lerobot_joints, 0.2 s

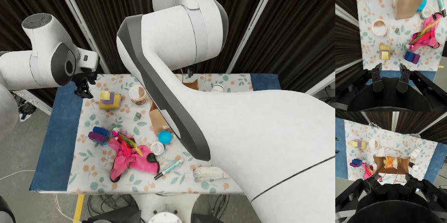R joints 42 6 -17 -99 2 104 -36, 530 9 375, -1 -1 -100, 28 -96 0, 85. L joints 8 6 1 -122 0 128 49, 546 345 221, -1 0 -100, -99 -11 1, 55. Camera 201 -14 879, 39 6 -92, 10 -99 -2
{"right_j1.pos": 42.0, "right_j2.pos": 5.5, "right_j3.pos": -17.0, "right_j4.pos": -99.5, "right_j5.pos": 1.5, "right_j6.pos": 104.4, "right_j7.pos": -36.4, "right_grip.pos": 100, "left_j1.pos": 8.4, "left_j2.pos": 5.6, "left_j3.pos": 1.3, "left_j4.pos": -122.3, "left_j5.pos": -0.2, "left_j6.pos": 127.7, "left_j7.pos": 48.9, "left_grip.pos": 65}

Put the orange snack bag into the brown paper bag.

{"done": true}
